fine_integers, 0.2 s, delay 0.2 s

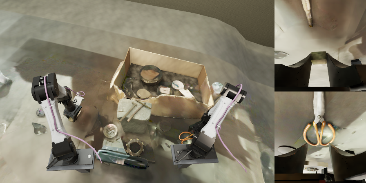R 172 -408 18, 3 6 -100, -94 -33 -5, 55. L 306 426 80, -2 0 -100, -41 -91 1, 35. Camera -197 -6 1133, 56 -3 -83, -5 -100 0
17173,-40807,1776,-25107,17804,180,5502,30564,42613,8017,30679,-6634,-271,3545

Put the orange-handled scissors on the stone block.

16915,-40622,1820,-25042,17857,281,5390,30565,42614,8016,30679,-6634,-270,0
